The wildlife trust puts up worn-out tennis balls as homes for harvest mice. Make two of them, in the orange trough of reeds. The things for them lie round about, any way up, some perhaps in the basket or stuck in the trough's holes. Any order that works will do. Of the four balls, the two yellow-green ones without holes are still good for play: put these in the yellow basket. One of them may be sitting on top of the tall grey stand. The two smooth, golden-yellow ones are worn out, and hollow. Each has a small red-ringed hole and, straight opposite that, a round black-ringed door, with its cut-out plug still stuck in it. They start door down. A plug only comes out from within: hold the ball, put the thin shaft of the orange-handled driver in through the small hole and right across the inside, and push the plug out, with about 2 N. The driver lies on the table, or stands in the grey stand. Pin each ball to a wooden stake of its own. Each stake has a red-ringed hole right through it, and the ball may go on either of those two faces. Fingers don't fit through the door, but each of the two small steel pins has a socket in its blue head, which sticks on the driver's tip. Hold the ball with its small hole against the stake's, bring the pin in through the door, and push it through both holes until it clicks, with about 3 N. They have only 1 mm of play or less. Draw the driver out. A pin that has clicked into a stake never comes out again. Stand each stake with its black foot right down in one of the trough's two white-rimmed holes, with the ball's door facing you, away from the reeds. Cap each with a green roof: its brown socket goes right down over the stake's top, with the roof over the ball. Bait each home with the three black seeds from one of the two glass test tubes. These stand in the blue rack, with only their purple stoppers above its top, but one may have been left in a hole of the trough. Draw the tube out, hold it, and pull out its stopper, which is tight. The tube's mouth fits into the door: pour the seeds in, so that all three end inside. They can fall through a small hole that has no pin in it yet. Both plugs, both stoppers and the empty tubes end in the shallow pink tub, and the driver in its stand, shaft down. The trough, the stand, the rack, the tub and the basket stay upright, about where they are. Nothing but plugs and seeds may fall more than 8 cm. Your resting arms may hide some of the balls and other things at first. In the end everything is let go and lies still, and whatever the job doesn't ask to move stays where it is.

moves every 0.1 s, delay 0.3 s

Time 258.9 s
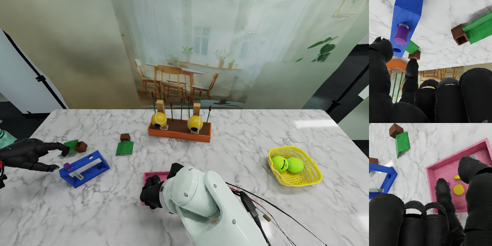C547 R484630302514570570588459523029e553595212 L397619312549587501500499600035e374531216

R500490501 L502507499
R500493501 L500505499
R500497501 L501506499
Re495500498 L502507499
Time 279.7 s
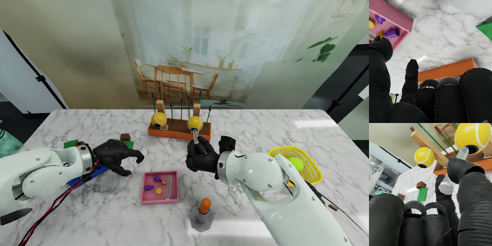C547 R512607325501533595593464512010e577591214 L455628312541589479534507594037e383552229

R495484494508499491494 L470494516502494509505
R495485495509499491494 L468496516502494509505
R494484495509499492494 L468496517502494509500
R495484496509499492494 L466497517501494509505
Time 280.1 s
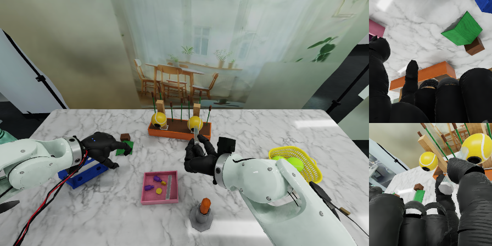C547 R512601323504522597588452507010e580590212 L442626319531594484525508597041e381548228

R495484496509498491494 L467496517502494509500
R496485496509498492494 L467497517502493509500
R495485497509498492494 L468498516502493509500
R496486497510498492494 L467499517502494509500
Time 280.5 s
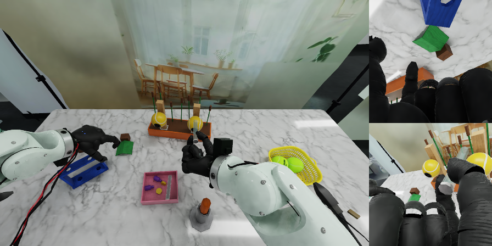C547 R510594321506508600581441500010e582589212 L429625325519597488516509598046e381546228

R495486497510498492494 L470499516501494508500
R495487497509498492494 L469500516501493508505
R495486497509497493494 L469501517502494509505e505508505
R496487498510497493494 L469502516502494509500e505508506
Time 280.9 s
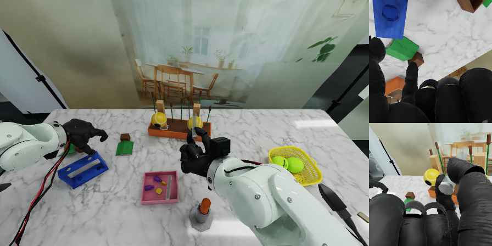C547 R509588321504492600573432492010e585588214 L415624331507599492506507600047e381546230

R496487498510497493494 L470505514501493508500
R495487497510497492494 L468507515501493509500
R496487497510497493494 L470507516501494508500
R495488496510497493494 L472514513501495507500
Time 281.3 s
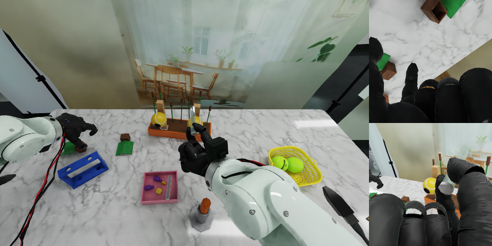C547 R508582320500478598566426484010e587586215 L402624338494600495496505600050e383548232

R494487496511497492494 L473521512501495507500
R494489497509496493494 L478521509500495506500
R493488496511496492494 L490512504500497503500
R492485495514495491494 L498504501
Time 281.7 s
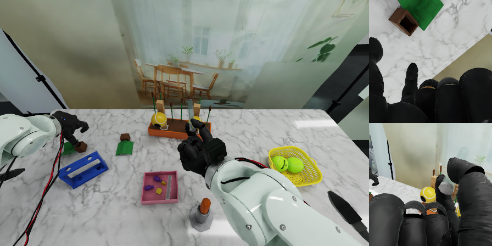C547 R506576319493463593558423474010e590585216 L390628344483599496487501599050e386551236

R488487493514494490494
R488489493515494490494
R485495491515493491494
R484501491514494490494
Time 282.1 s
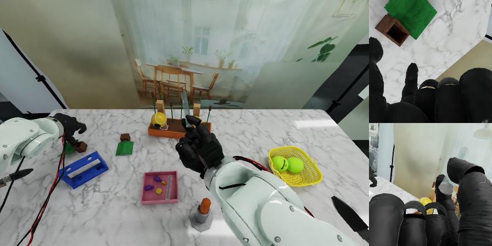C547 R503570317483448584551423462010e593583218 L386632346480598496483500599050e388553239

R484508491513494490494
R485511492514493490494
R488516493514493490494
R489518494513493490494
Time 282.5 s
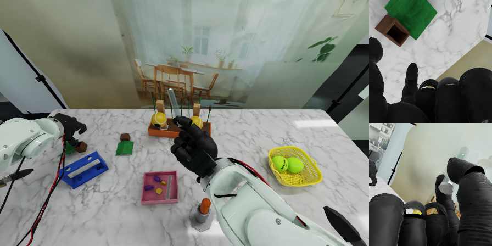C547 R497567314468434567544427449010e594581220 L386632346479598496483501599051e388553239

R490520496513493490494
R492519496514492490494
R494520497513492490494
R495520498513493490494
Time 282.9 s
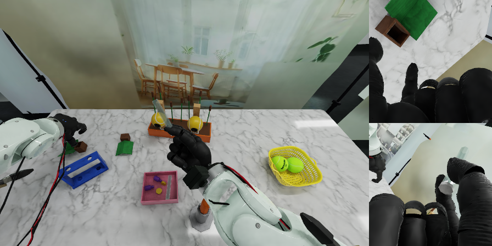C547 R492571310452426547541433438010e595580222 L386632346479598496483501599051e388553239

R495520499513492490494
R495520499513492490494
R496519500513492490494
R496519500513492490494
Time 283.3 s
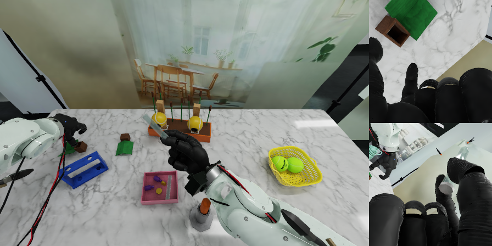C547 R488578308437426525541442429010e595579225 L386632346479598496483501599051e388553239

R497519501513492490495
R498518501513491490495
R498518501512491489495
R498518502512492489495
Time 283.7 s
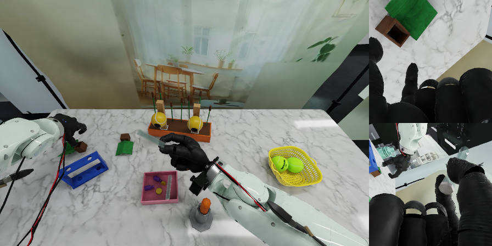C547 R486585307426433501543451424010e595577230 L386632346479598496483501599051e388553239

R498518501512491490495
R499518502512491489495
R499517502512491489495
R498516502512491489495
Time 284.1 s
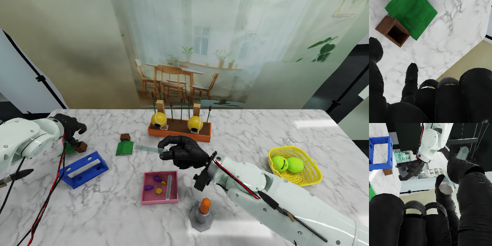C547 R485593306418447479547459422009e593576236 L386632346479598496483501599051e388553239

R498517502512491489495
R499516502511491489495
R499516502511491488495
R498516501511491488495
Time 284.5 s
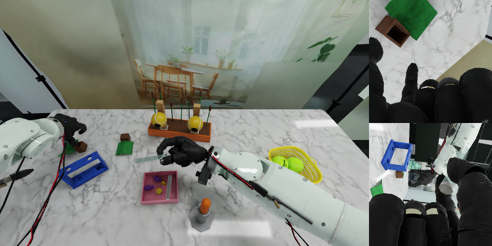C547 R484600305416466459552466422009e590574242 L386632346479598496483501599051e388553239

R498515501511491488495
R498516501511491488495
R498515502510491487495
R498515501510491487495
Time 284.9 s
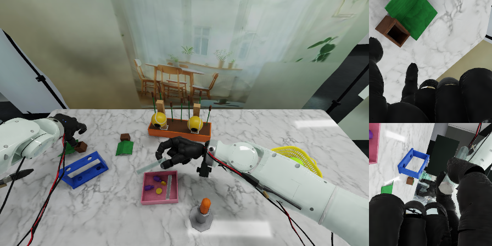C547 R483607305419489443557469424009e588571248 L386632346479598496483501599051e388553239

R498514501510491487495
R498515501510491487495
R498515501510491487495
R499515501509492487495
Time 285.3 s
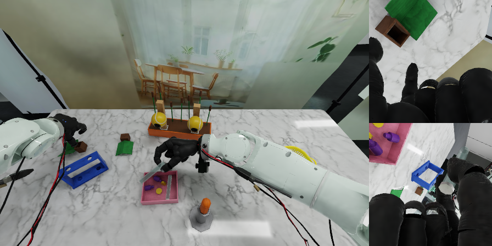C547 R482614304428513432562469428009e584567254 L386632346479598496483501599051e388553239

R498515501509492486495
R498515500509492486495
R498514500509492486495
R499515500509492486495
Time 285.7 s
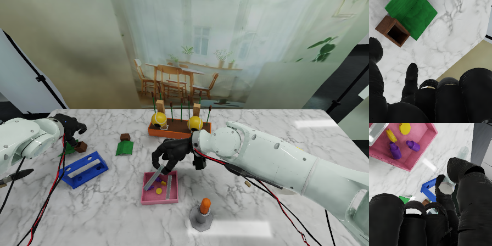C547 R481620304442536427565467432009e581564259 L386632346479598496483501599051e388553239

R497514500509492486495
R497515499509492485495
R498515499507494488495
R499514500505496492495
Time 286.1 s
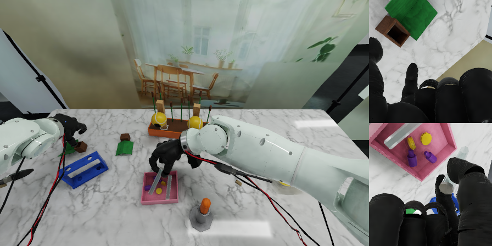C547 R481627304461557428566462435009e576561263 L386632346479598496483501599051e388553239

R500514501503498494495
R500509501502499497495
R501507501
R502508501
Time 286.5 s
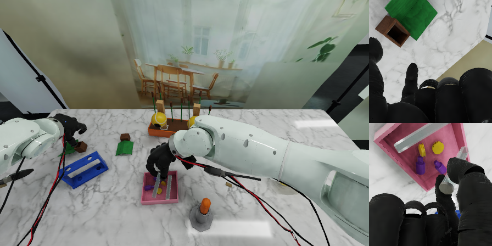C547 R480633303476568431565458436009e571559266 L386632346479598496483501599051e388553239

R501509500
R501509500
R501508500
R501508500
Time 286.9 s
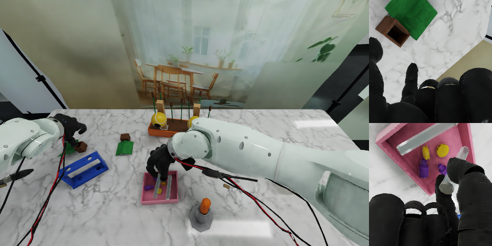C547 R480636303478569432565458436009e570560266 L386632346479598496483501599051e388553239

R501505500500500499528
R501502501500500499528
R501501501500500500516
R501501501
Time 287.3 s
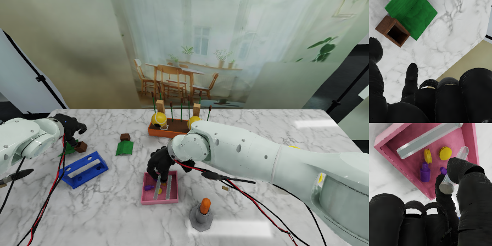C547 R480639303478569432565458436012e569560266 L386632346479598496483501599051e388553239

R501501501
R502501501
hold
hold
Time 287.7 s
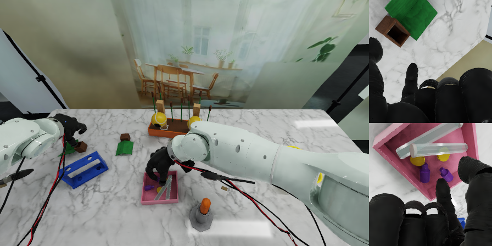C547 R480639303478569431565458437029e568561266 L386632346479598496483501599051e388553239

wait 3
R500487501 L498511501
R500477501 L496521501
R498480501 L496519499
R498484500 L497514498
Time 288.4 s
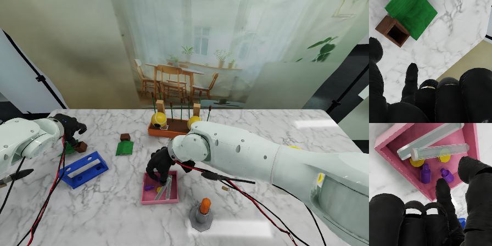C547 R480638303478569431565458437029e569560266 L386632346479598496484500599051e389553239

R499484499 L498512500
R499484501 L499513499
R499487501 L500510499
R500490500 L499508499
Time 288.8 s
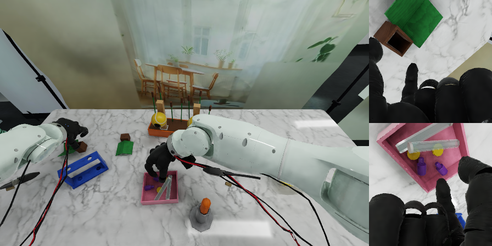C547 R480631303478569431565457437029e571558267 L384639347479598496483500599051e391556241

R499494500 L499504499
R499497500 L500505499
L500507500
L500508499
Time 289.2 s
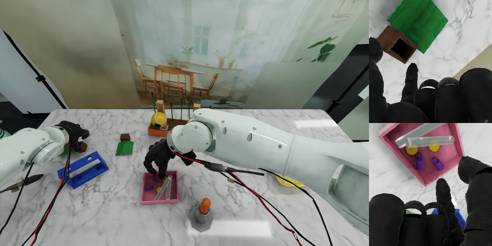C547 R480627303478570432565458436029e573556267 L384642347479598496483500599051e393558242

L499508499
L499505499
L500502499500501500460
L500501499500501500460
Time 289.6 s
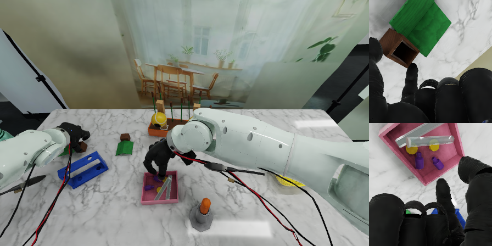C547 R480627303478570432565458436029e573556267 L384645347479598496483500599051e394559243

L500501499500500500472
L500500499500500500472
L500501499500500500472
hold
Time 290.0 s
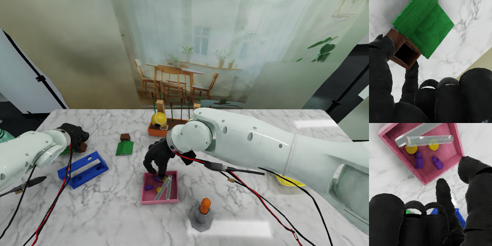C547 R480627303478570432565458436029e573556267 L384646347479598497484500599032e394559243

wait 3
R501493500507499502500 L500485499
R501486500515498504500 L501470499
R501490498510498503500 L501475503
R501492496508498502500 L508475502498501495490
R502491499512498503500 L515471497493500491490
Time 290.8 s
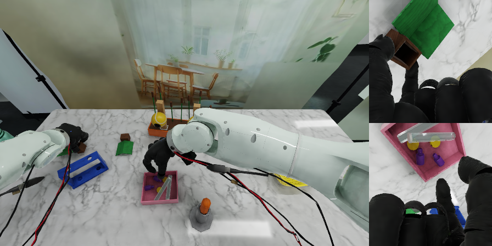C547 R480624304477574437566464434029e575555267 L384643345479598495484501599032e393558242

R501490498511497503500 L514465500494500492490
R502490497511497503500 L519467499494501492490
R503489498513498504500 L523470496493500491490
R503490497511498503500 L522471498493500491490
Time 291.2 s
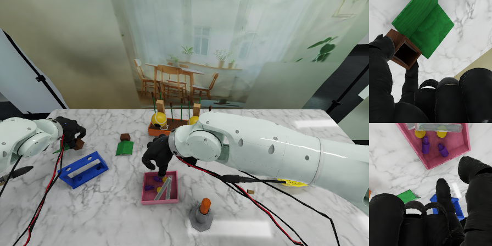C547 R480620304475582449569478431029e582553265 L387633344487598488484510598032e389553240

R503491495511498503505 L523473497493501491490
R504490496512497503505 L526473496493500490490
R505492496511497503500 L526476496494500491490
R505492496511498503505 L526477495493501491490
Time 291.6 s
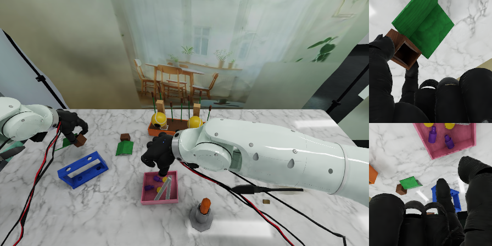C547 R481615304472589463572494430030e588552262 L396623341500597476486524596032e387549240

R506492496512498503505 L529478493492501490490
R505493495511498503500 L527478496494500491490
R506493495510498503500 L528480495494501491490
R507493495512497504500 L531481493492501491490
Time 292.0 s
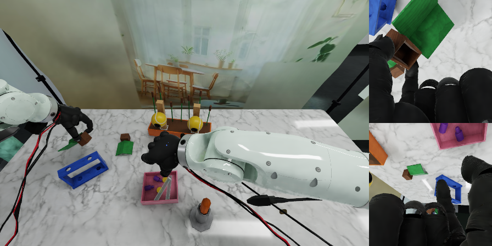C547 R483611303469593479574510433035e594551259 L407615337514592464490538592032e388547242

R507494495511498503500 L529482494493501491490
R507495494510498503507 L529483495493500491490
R506492495512498504507 L529485493492499491490
R508495495511498503500 L529485493493500491490
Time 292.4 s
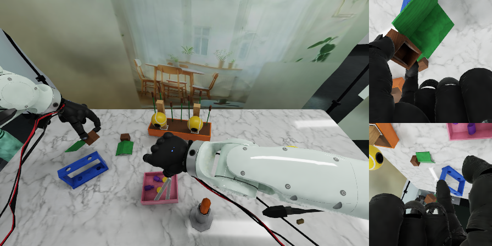C547 R485607303464593495575526439036e599550255 L419608333525585453496549587032e389546245

R507495494510498503500 L529486493493500491490
R508494495511498503500 L531486492492500490490e510507508
R508495495511498503500 L530488492492500491490e510508507
R508495495511498503506 L530489492492499491490
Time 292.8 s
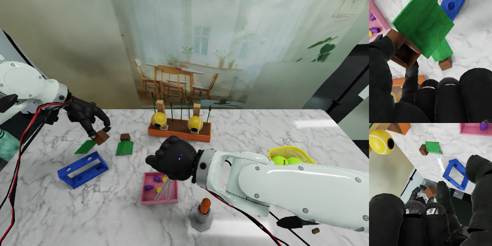C547 R488603301459591510575540447041e604550250 L431603329536574443503560580032e392547248

R508495495511498503506 L531488491492500490490
R508496495510498502500 L529489492493500491490
R508496495511498502505 L529490491492500491490
R509495496512498503500 L532490490491500490490
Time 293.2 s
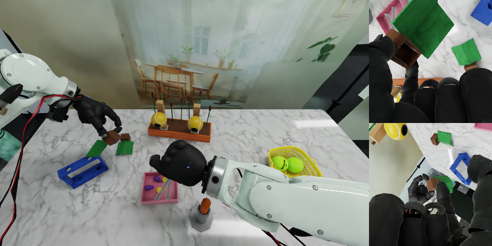C547 R491599300454585525574552457045e607549246 L443598325545561435512568572032e395549251

R509496496510498503500 L530491491492500491490
R509497496510498503500 L530492491492500491490
R510496496512498503500 L532493490491500490490
R510498496511498503500 L531494490492500491490e506502504
